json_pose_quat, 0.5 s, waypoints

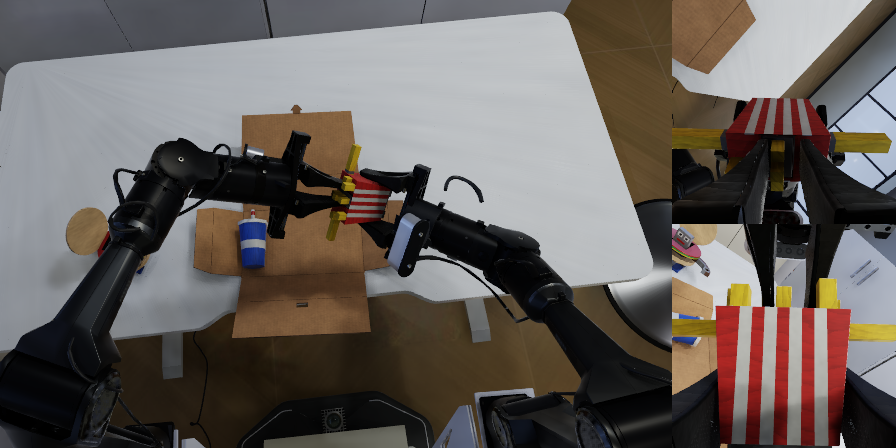R 322 -75 194, 56 81 -18, 67 -31 68, 60. L 318 -33 225, 5 -86 -51, 70 -33 63, 20. Camera 31 -22 854, 36 -2 -93, -7 -100 -1
{"right": {"position": [0.322, -0.075, 0.194], "rotation": [0.065, -0.497, -0.586, -0.637], "gripper": 0.060}, "left": {"position": [0.318, -0.033, 0.225], "rotation": [0.464, 0.799, 0.343, -0.168], "gripper": 0.020}}

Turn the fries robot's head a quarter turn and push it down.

{"right": {"position": [0.322, -0.075, 0.196], "rotation": [0.068, -0.494, -0.583, -0.641], "gripper": 0.020}, "left": {"position": [0.310, -0.039, 0.234], "rotation": [0.475, 0.796, 0.334, -0.171], "gripper": 0.023}}
